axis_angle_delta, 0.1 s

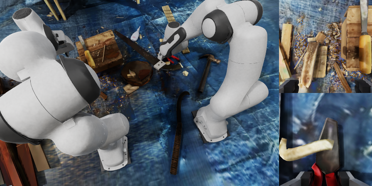R 531 -206 17, 0 0 -100, 60 -80 0, 34. L 461 468 297, 6 1 -100, 18 -98 0, 75. Camera -132 171 970, 39 -9 -92, -25 -97 0

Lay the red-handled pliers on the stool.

right position: 1.3 -0.2 0.7; rotation: -0.20 0.96 0.20 0.1; gripper: 2.6
left gripper: 7.8
